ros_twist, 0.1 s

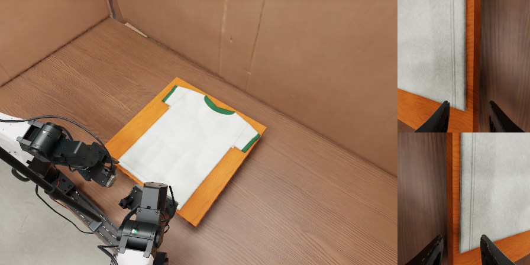R 153 -159 126, 46 28 -84, 87 4 49, 36. L 148 61 121, 47 -24 -85, -88 -3 -48, 35. Camera 21 -387 917, 42 33 -85, 61 -79 0

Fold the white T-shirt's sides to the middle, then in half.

right_twist: {linear: {x: -0.032, y: -0.010, z: 0.076}, angular: {x: -0.02, y: 0.04, z: -0.01}}
right_gripper: {position: 0.036}
left_twist: {linear: {x: -0.036, y: 0.029, z: 0.082}, angular: {x: 0.07, y: 0.03, z: 0.00}}
left_gripper: {position: 0.036}
